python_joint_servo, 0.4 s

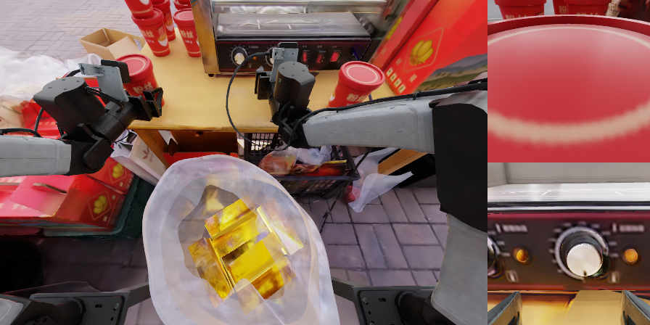R joints 32 131 83 47 30 0, 574 -95 67, 100 3 -1, 3 -100 0, 66. L joints -10 106 48 50 0 0, 507 265 51, 98 -17 -15, -17 -99 1, 82. Camera 109 -1 344, 49 -1 -87, -2 -100 1
right.servo_j([0.554, 2.284, 1.456, 0.812, 0.516, 0.006])
right.gripper.move(0.066)
left.servo_j([-0.169, 1.854, 0.841, 0.868, 0.001, -0.006])
left.gripper.move(0.082)

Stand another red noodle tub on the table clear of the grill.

right.servo_j([0.547, 2.293, 1.490, 0.792, 0.518, 0.000])
left.servo_j([-0.170, 1.854, 0.843, 0.841, 0.004, -0.006])
left.gripper.move(0.077)
